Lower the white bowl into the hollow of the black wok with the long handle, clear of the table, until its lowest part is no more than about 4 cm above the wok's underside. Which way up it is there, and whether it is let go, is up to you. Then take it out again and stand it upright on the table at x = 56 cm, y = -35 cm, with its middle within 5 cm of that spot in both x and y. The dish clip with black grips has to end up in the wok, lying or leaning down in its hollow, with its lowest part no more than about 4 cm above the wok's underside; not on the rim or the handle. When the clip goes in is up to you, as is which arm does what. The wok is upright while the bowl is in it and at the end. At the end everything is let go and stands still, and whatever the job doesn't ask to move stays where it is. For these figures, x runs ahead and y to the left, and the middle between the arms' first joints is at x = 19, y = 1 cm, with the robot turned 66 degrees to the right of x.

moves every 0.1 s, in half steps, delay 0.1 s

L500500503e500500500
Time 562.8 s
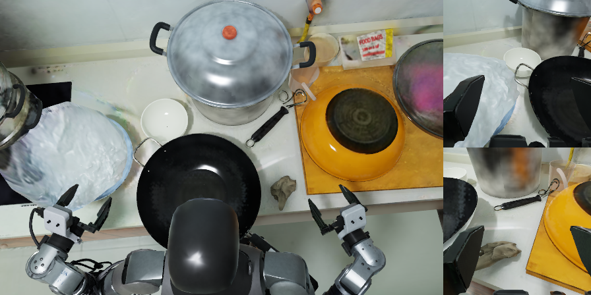C573 R562713290460527587591503541082e553713215 L425694285537523590593494463082e425713229

L501502507500502497500e500502506
L504502516502504493500e500504511
L504504524503506489500e500506517
L508506534502508484500e500508523
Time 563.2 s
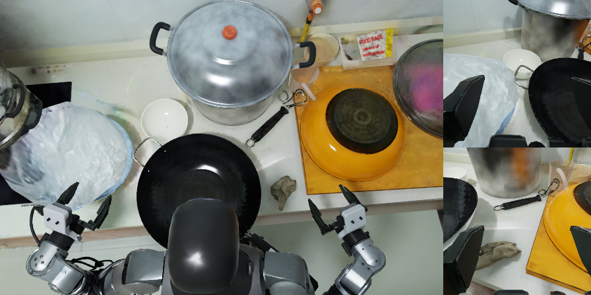C573 R562713290460527587591503541082e553713215 L425694287538522590593491463082e425714231

L511508543502510482500e500510528
L516512551502512479500e500510534
L522512560500514477500e499510540
L529514567499516476500e501508547
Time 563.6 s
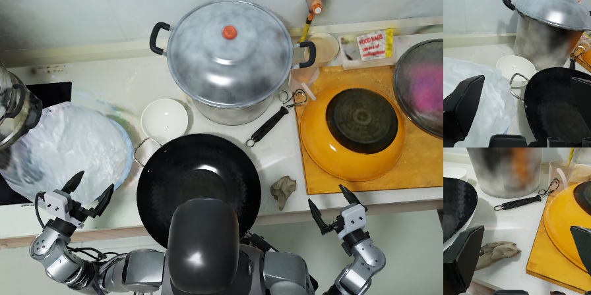C573 R562713290460527587591503541082e553713215 L426696295544516588589481459082e425716236

L537516573496518476500e501506550
L546516578493520476500e504504552
L554518581490520476500e503502555
L564518583489520477500e506498558
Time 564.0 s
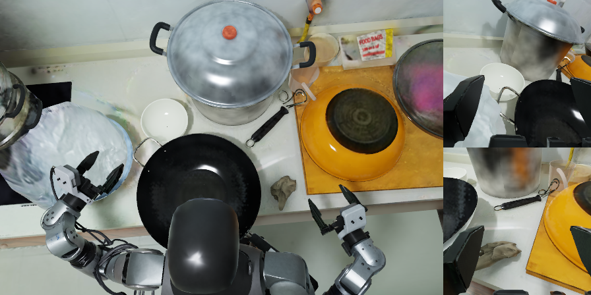C573 R562713290460527587591503541082e553713215 L432699308554510584581466452082e426717245

L572520583486518480500e508496560
L581520580482518484500e510492562
L588524576479518487500e512488564
L591528571476518493500e513484562
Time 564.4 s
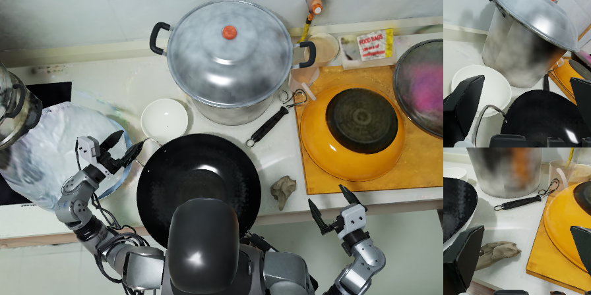C573 R562713290460527587591503541082e553713215 L444703323562511577571452449082e427716256

L592530563476516498500e513480560
L593532558473514504500e515476558
L588536551473510510500e516472557
L580538542470508515500e518468555
